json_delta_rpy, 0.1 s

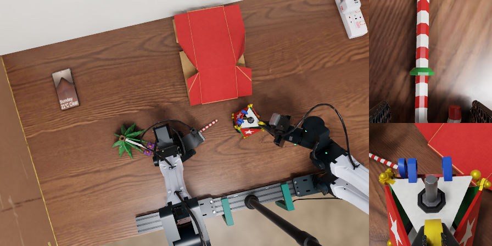R 257 -76 114, 54 68 -49, 78 -62 0, 10. L 257 199 18, 16 -41 -90, -93 -36 -1, 57. Camera 209 220 1043, 12 -3 -99, -23 -97 0

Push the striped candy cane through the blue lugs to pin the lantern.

{"right": {"position": {"x": -0.6, "y": -0.1, "z": -0.4}, "grip": 0.00}, "left": {"position": {"x": -0.4, "y": 0.5, "z": -0.6}, "rotation": {"roll": 0.2, "pitch": 0.0, "yaw": 0.0}, "grip": 0.55}}
